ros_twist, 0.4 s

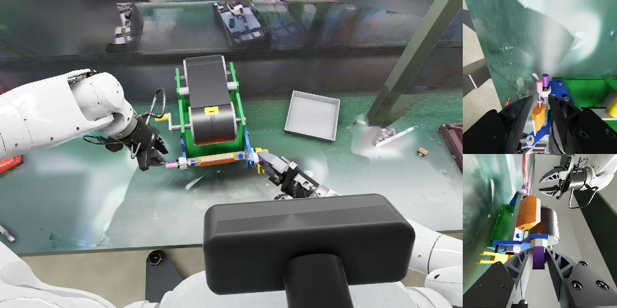R 419 -59 146, 70 71 2, -5 2 100, 20. L 429 197 155, 3 -35 -94, 99 10 -1, 37. Camera 11 48 872, 50 -3 -87, -5 -100 0

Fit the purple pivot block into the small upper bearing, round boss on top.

right_twist: {linear: {x: -0.002, y: 0.000, z: -0.001}, angular: {x: 0.00, y: -0.01, z: 0.01}}
right_gripper: {position: 0.044}
left_twist: {linear: {x: 0.000, y: 0.000, z: 0.000}, angular: {x: 0.00, y: 0.00, z: 0.00}}
left_gripper: {position: 0.038}
